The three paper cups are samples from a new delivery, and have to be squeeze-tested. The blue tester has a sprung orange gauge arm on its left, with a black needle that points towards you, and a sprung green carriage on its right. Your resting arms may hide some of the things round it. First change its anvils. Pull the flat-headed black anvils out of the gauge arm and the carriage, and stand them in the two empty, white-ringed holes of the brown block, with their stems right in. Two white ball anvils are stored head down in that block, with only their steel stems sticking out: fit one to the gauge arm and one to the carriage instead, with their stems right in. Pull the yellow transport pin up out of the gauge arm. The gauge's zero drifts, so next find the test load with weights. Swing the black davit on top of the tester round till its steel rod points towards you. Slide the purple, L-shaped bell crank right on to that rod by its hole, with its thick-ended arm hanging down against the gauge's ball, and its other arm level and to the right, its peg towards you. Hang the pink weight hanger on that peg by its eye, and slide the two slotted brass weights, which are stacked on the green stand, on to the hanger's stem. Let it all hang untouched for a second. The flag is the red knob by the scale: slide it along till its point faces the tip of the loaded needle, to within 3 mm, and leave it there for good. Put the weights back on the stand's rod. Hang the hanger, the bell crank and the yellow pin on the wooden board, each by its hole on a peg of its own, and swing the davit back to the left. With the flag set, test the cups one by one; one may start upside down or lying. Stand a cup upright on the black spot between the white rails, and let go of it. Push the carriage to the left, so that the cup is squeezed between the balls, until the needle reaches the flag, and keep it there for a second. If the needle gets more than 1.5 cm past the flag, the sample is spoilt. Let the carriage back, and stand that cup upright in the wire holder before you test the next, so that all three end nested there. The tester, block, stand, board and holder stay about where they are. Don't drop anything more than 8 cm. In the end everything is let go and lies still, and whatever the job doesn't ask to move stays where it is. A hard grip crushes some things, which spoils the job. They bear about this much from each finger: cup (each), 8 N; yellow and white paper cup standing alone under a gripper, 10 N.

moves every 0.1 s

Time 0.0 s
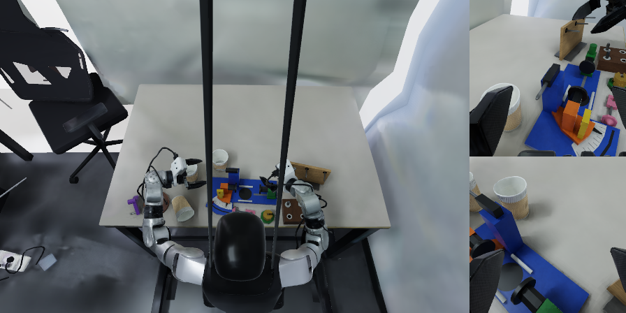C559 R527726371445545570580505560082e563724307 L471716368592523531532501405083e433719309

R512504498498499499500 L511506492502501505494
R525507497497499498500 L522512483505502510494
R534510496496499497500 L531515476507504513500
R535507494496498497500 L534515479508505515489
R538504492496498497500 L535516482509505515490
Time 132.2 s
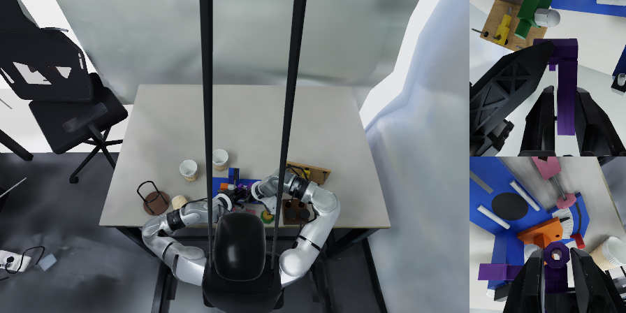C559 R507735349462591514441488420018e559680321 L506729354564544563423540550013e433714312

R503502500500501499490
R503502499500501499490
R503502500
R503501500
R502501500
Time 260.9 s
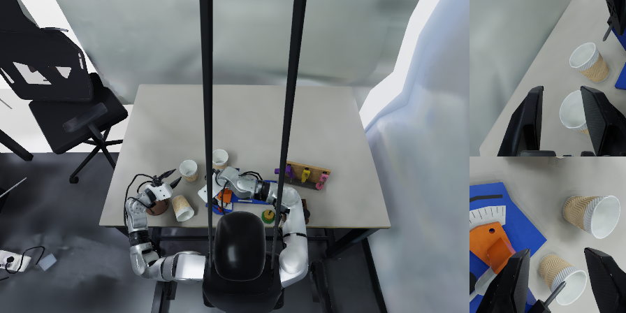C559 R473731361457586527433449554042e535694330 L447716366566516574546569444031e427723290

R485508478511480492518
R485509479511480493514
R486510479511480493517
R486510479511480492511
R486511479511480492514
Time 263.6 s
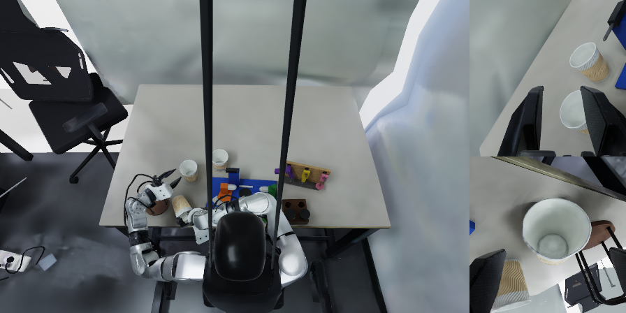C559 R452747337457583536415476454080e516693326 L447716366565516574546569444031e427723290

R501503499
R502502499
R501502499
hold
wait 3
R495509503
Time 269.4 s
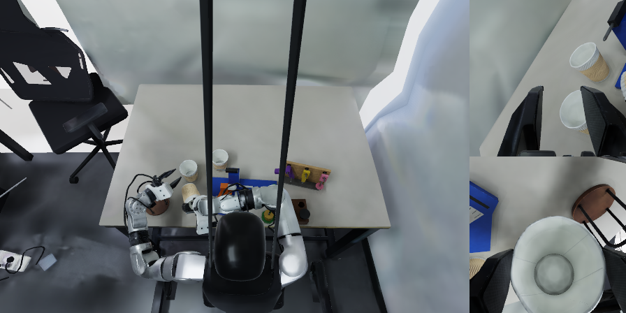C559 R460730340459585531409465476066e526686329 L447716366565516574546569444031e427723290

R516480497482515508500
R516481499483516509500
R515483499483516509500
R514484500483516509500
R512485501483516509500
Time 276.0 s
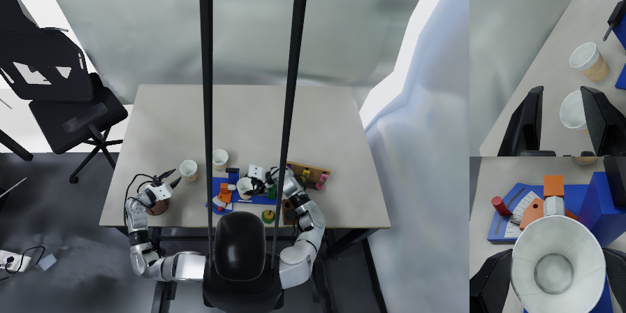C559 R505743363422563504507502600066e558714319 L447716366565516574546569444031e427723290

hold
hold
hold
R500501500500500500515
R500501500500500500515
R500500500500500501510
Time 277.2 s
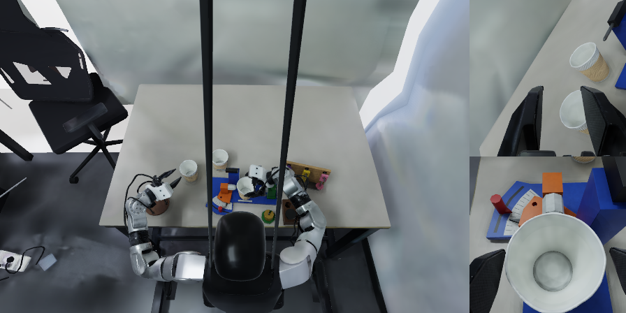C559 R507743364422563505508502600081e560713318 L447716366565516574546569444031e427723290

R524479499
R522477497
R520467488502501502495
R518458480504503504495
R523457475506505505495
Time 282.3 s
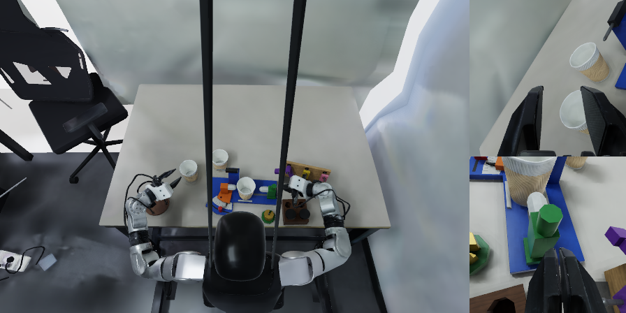C559 R540743361423554533526481595000e575716299 L447716366565516574546569444031e427723290

R483499500501500500509
R477499500
R475500500
R477501500
R476499500
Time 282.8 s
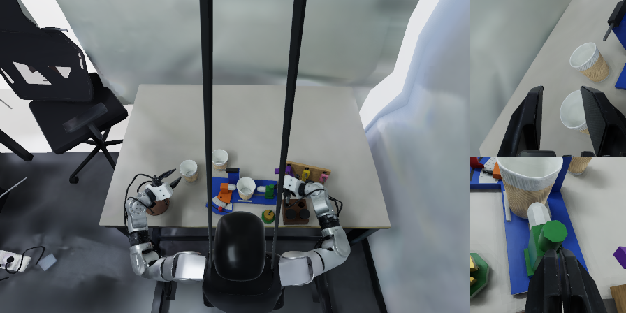C559 R533743362424555534528480594000e574717299 L447716366565516574546569444031e427723290

R478499500
R484499499
R486499499
R487498499
R486499499
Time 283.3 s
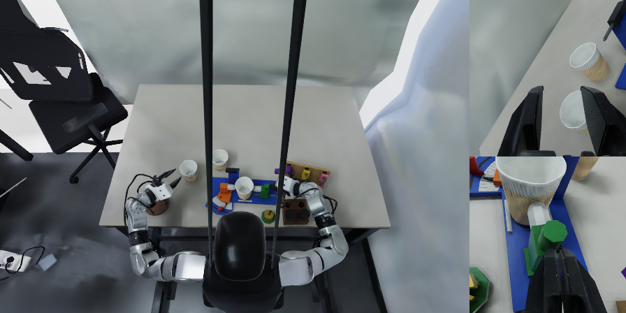C559 R529743362424555534528480594000e573718300 L447716366565516574546569444031e427723290

R486498499
R485498499
R484498499
R486498499
R488497499501497502500
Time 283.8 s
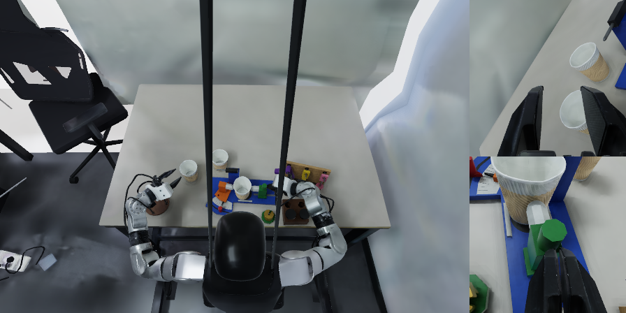C559 R527744363425556535529481594000e572718301 L447716366565516574546569444031e427723290

R489497498501497502500
R490497498501497502500
R490497498501497502500
R490497498501497502500
R490497498501497502500
R490497498501497502500
R490497498501497502500 L513497494499503501505
R490497498501497502500 L527494489498506501505
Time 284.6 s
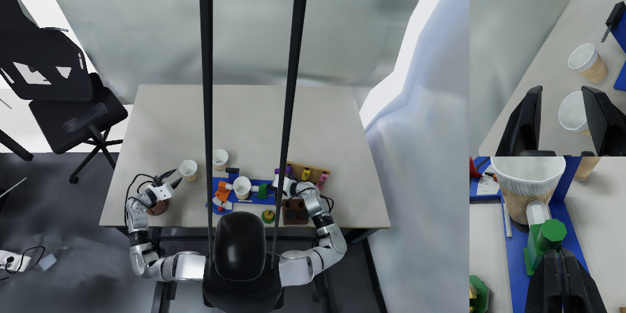C559 R527744363425556535529481594000e572718301 L449716365567517573544569443034e427723289

R490497498501497502500 L538492485497509501500
R490496498501497502500 L528493489498506501500
R490496498501497502500 L529496489497507501500
R490496498501497502500 L532498488497507502500
R490496498501497502500 L540498486497509502500
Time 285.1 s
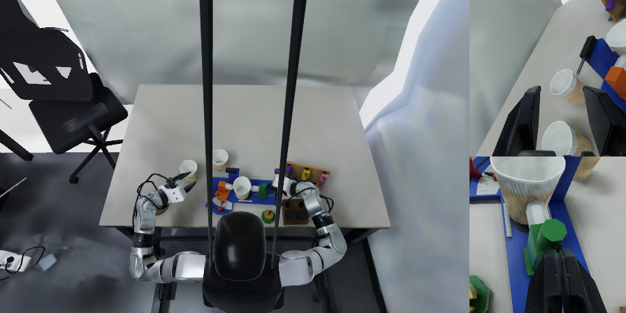C559 R527744363425556535529481594000e572718301 L463713359574521564536569437035e426721287

R490497498501497502500 L528500490497507502500
R490496498502497502500 L528501490497507502509
R490496498502497502500 L532501489497508503509
R490497498501496502500 L540502486497511504505
R491497498501496502500 L528502491497507503500
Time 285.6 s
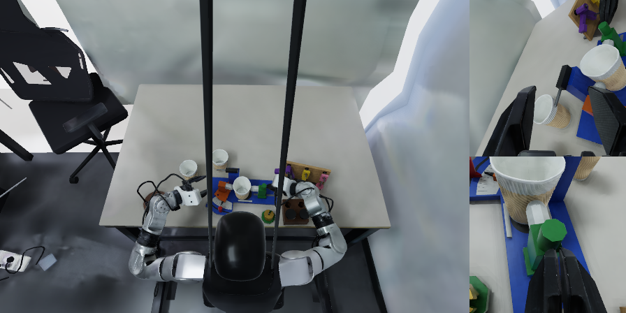C559 R527744363425556535529481594000e572718301 L477712354580526554524568431043e425720290

R491496499502497502500 L528505491497508503505
R491496499502497502500 L532507490497509504505
R491496499502497502500 L540508488497512506500
R491496498501497502500 L526508492497508505500
R491496498501497502500 L526512492497509507500
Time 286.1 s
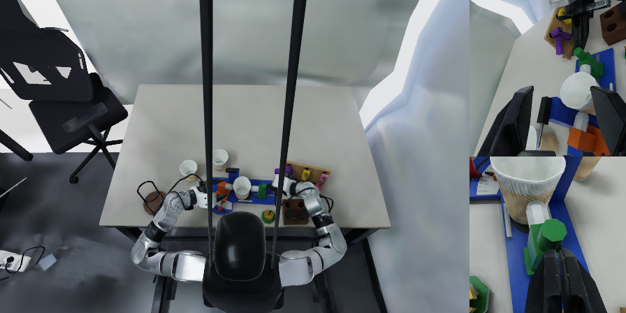C559 R527744363425556535529481594000e572718301 L490714349586532541510567427048e427718297

R491497498501497502500 L529514492498510508500
R491496499502497502500 L530513492498511508500
R496496498502497502500 L530519493498512511509
R500497498501497502500 L531522494498514513509
R504496498501497502500 L529525497499516516512
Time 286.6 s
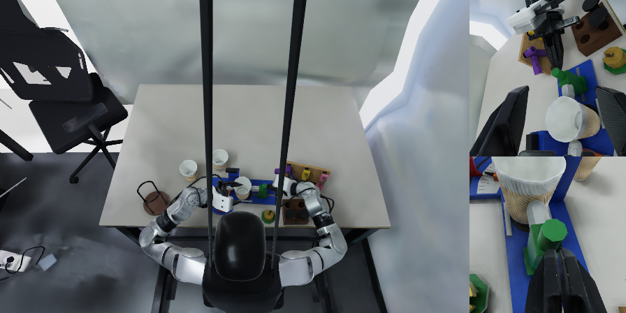C559 R528744363425556534528480594000e573718301 L505718345587544523485568428057e432717308

R507496498501498502500 L524528499499515517508
R509497498 L519527502501514518510
R511497499 L517525503502514518506
R516498500 L513522505504513519507
R520498500 L510520505505513519505
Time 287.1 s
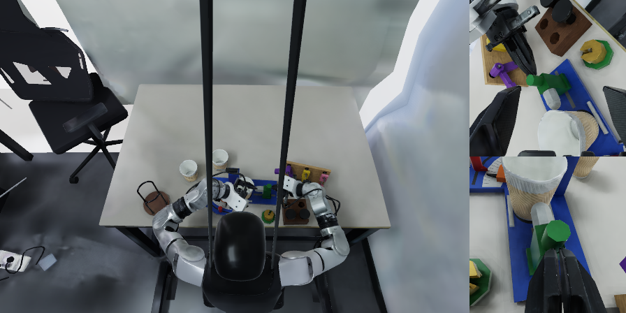C559 R532743361423555533526480594000e574717299 L513727345576565506452562438070e441714320

R524498500 L507518506506512519507
R526498500 L506516507506511519505
R523492502507503501500 L504513508507510520507
R520486503515506501500 L502511509508509520505
R517480505520507502500 L500508509509509520500
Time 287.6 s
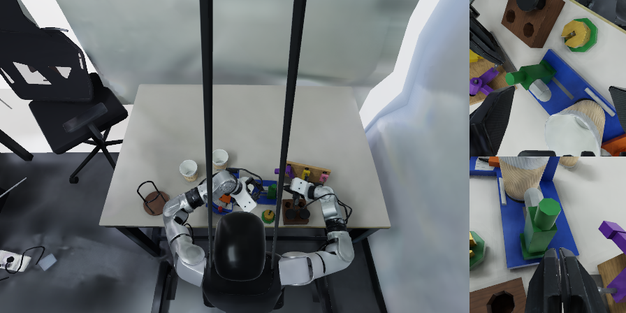C559 R543742361425552541531473591000e576716295 L516733347556583503427551455079e449708327

R514475506523507502500 L499506510509508520500e517476513
R514475507523507502500 L497504510510507520500e516472511
R515476506523508501500 L495505510510506520500
R516476506523508500500 L494504509509506520500
R516477505523508500500 L493501512511506520500
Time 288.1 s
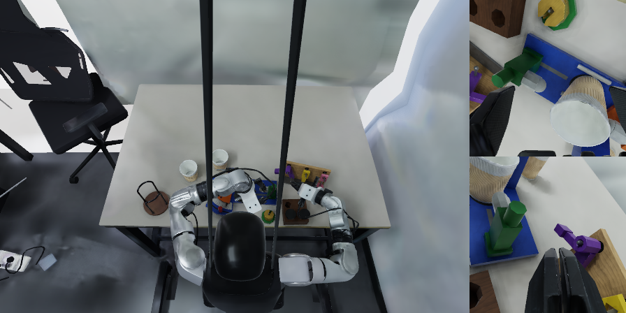C559 R550734363431535563541447574000e578717287 L515735349531595511410533472079e456698331

R516477505523508500500 L490499515513505520500e514474504
R516478504522508500500 L489498515513504519500e513473502
R512485503514506500500 L492500511508502513500
R507493502507503500500 L492501510507501512500
R503498501 L492498512509501512500
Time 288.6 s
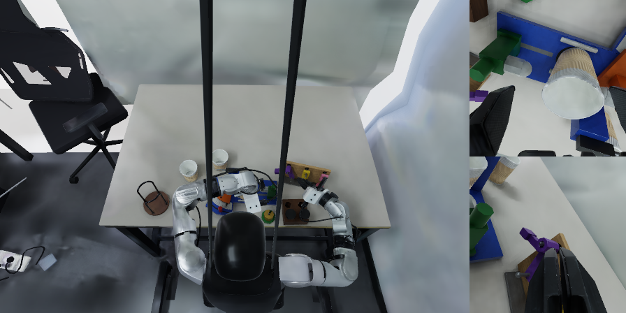C559 R554727364436520574546432558000e577719284 L511735354510597524403514481079e461691331

R503501500 L492496513510502511500e510480499
R502500500 L493497514509501509500e509479498
R502500500 L493499512506500508500
L494501510505499507500
L495499511506500506500
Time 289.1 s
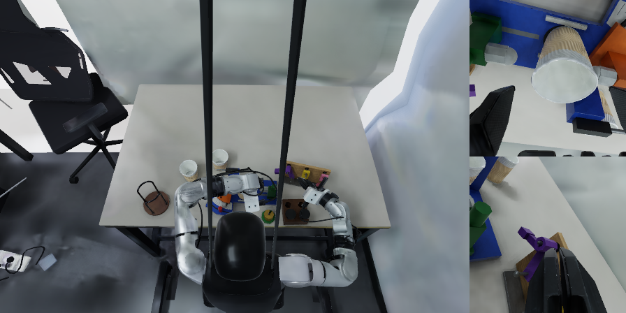C559 R554727364437520575546432557000e577719284 L508735357499594533401504485079e464685331

L496497512507500506500
L496496512507500506500e509486497
L498495509505500504500e507487497
L498497506503499502500
L500499504
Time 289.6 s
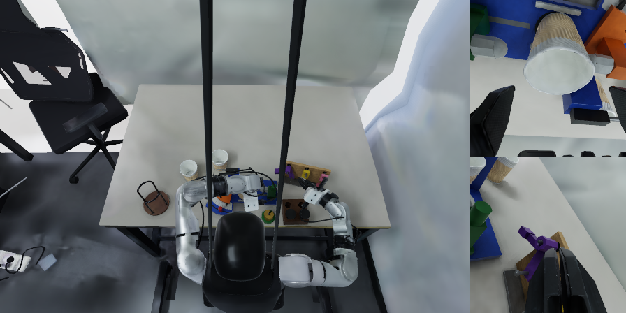C559 R554727364437520575546432557000e577719283 L506735360493592538401498486079e466682330

L501498504
L501497504
L502497504
L501497504
L501497503
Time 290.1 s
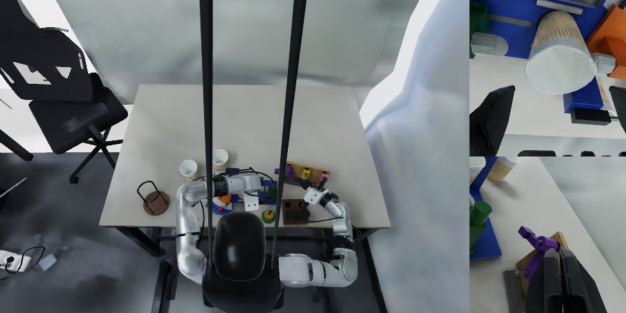C559 R554727364437520575546432557000e577719283 L507735360493592539401499485079e466682330

L500498501
hold
hold
hold
L499508504
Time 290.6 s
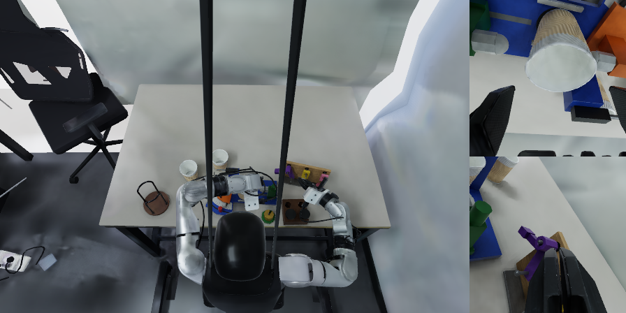C559 R554727364437520575546432557000e577719283 L507735360493592539401499485079e466682330

L498514507500500499500
L497518509
L497513506
L498511505
L498510504
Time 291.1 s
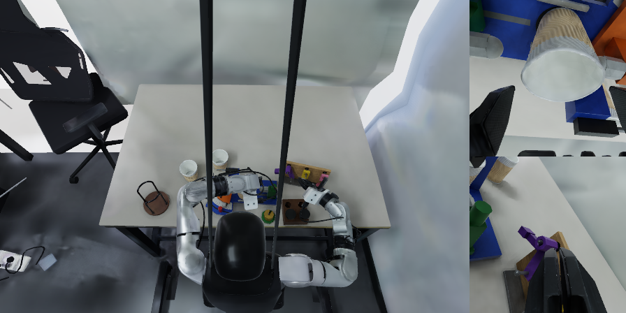C559 R554727364437520575546432557000e577719283 L506740363494592539401500485079e466685331

L498511504
L498510504e503501500
L499508503e503500500
L498508502
L499507502
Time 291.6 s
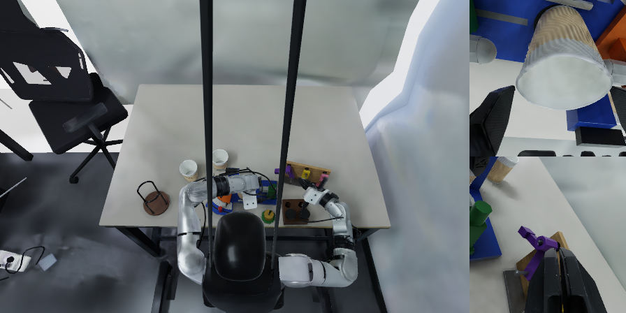C559 R554727364437520575546432557000e577719283 L506743365494591540401500485079e467686331

L499505501
L499503499
L499502498500499500495
L499502498500499500495
L499502499499499500495
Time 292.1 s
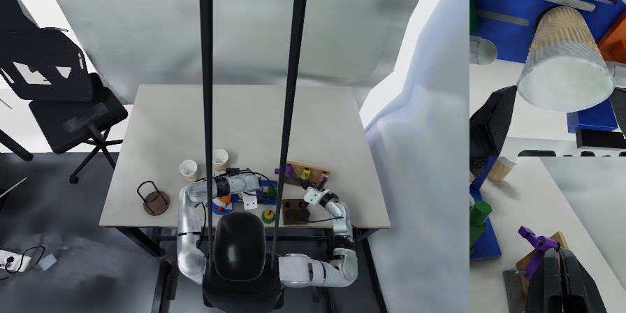C559 R554727364437520575546432557000e577719283 L506743365494591540401501485075e467686331

L499502499
L499502499
L500502499
hold
L500501500500500500495
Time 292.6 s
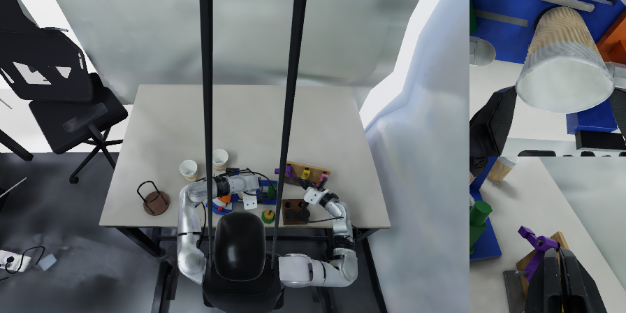C559 R554727364437520575546432557000e577719283 L506743365494591540401500485073e468686331

L500501500500500500495
L500501500500500500495
hold
hold
hold
L500501500500500500495
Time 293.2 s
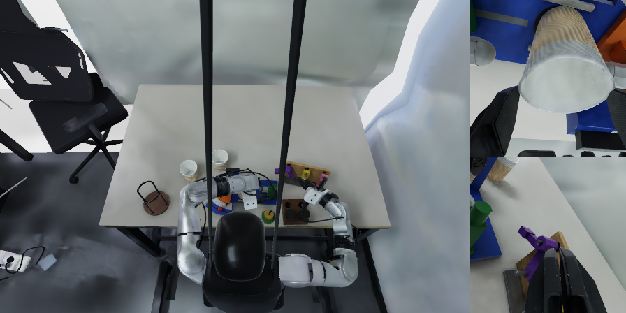C559 R554727364437520575546432557000e577719283 L506743365494591540401500484069e468686331

L500500500500500500495
hold
hold
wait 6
L500485499
L500470499
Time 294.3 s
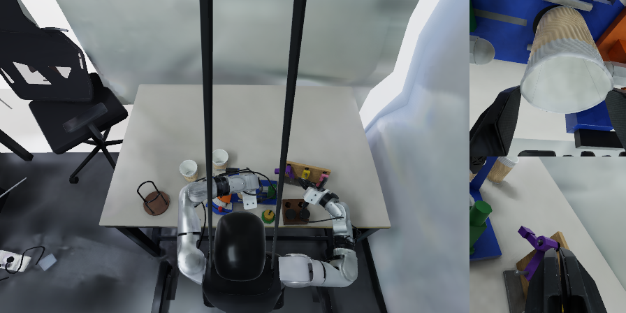C559 R554727364437520575546432557000e577719283 L506742365493591540401500484067e467685331

L501457500
L502454500
L501463487500498498500
L499472473499497498500
L499479462499496498500
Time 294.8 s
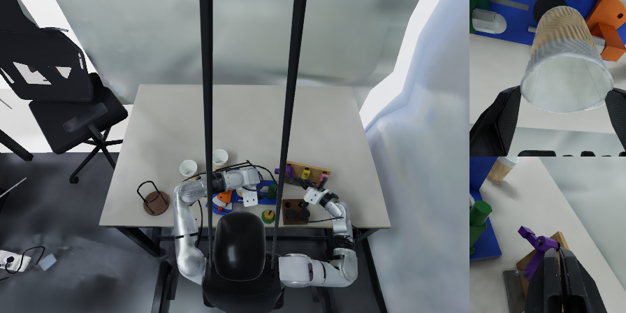C559 R554727364437520575546432557000e577719283 L505727360493592539402500482067e464676328

L501486471500498498500e495476489
L494486473500496497500e491475486
L484486472499494498500
L479486466498492498500
L487490476499495499500
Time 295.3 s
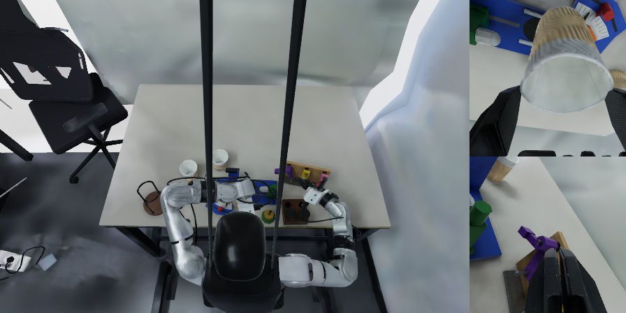C559 R554727364437520575546432557000e577719283 L500720347493592538403502475067e457668323

L481489486500496499500
L472486494500496498500e475487480
L463482495500495498500e468487473
L474490494499497500500
L474494498498497501500
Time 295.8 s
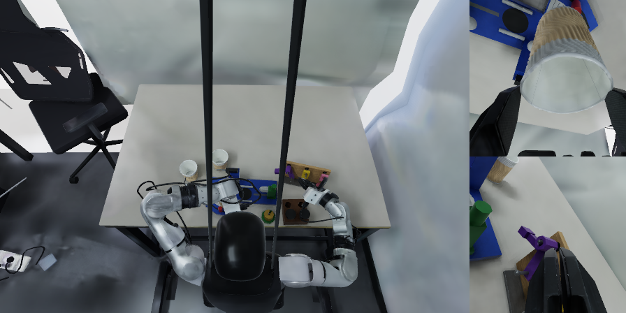C559 R554727364437520575546432557000e577719283 L488714345493593537405505468067e446664315

L470490503499497501500
L462485506500496500500
L473488506
L473489507501498501500e488498483
L469488508501497501500e488499483
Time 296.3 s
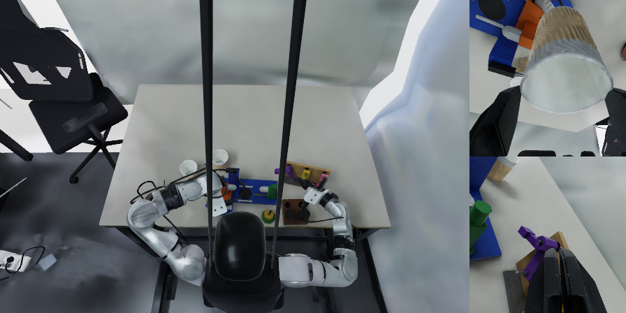C559 R554727364437520575546432557000e577719283 L475709347491593536407505465067e438666309

L460487509500495500500
L471493506499497500500
L471491507500497501500
L468490507500497501500
L460487509500496501500
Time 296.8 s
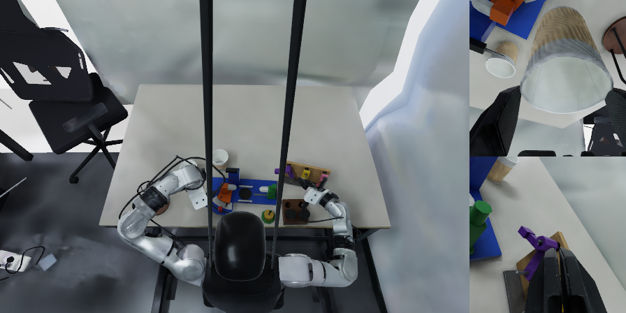C559 R554727364437520575546432557000e577719283 L461705350490593535409506459067e432668304

L471491506500497501500e497498491
L470492505500497501500e498497492
L466494504500496501500
L459495504499494500500
L470495503500496501500
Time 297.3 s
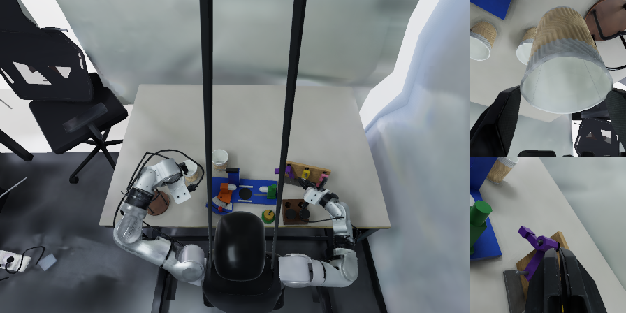C559 R554727364437520575546432557000e577719283 L446702353488593535412506454067e430669300

L469497503500496502500
L465499502500496502500e500499497
L457500502500494502500e500498498
L469501501500495501500
L470508501499495502500
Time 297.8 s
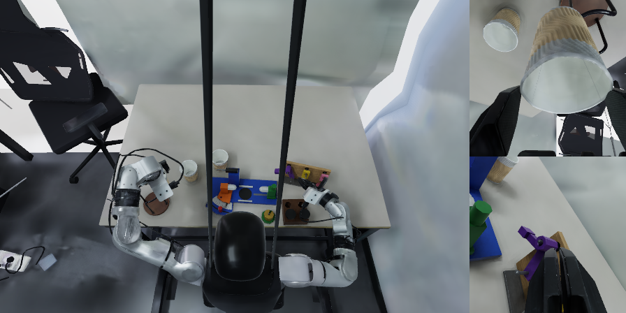C559 R554727364437520575546432557000e577719283 L432702354483593534415504448067e430669300

L470512501500495502500
L465514501499494503500
L472510501500495502500
L480510503500496502500
L486511503501497501500
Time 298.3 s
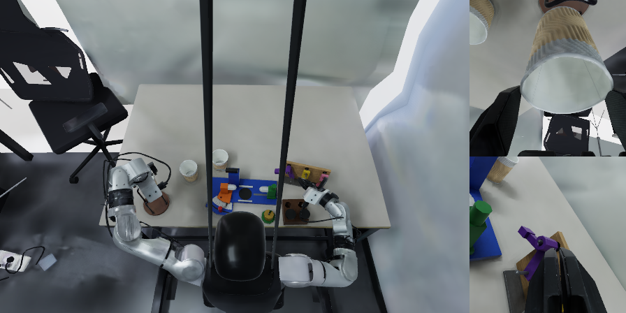C559 R554727364437520575546432557000e577719283 L420708355479592532419501441067e429672301

L488511503
L491509503501499501500
L493507503500499501500
L494506503
L494505503501498501500
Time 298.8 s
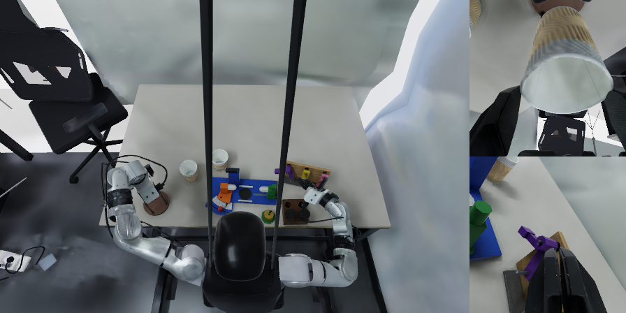C559 R554727364437520575546432557000e577719283 L416712356477592531420501440067e429673302

L495504503
L496504504
L497504503
L498501502
hold
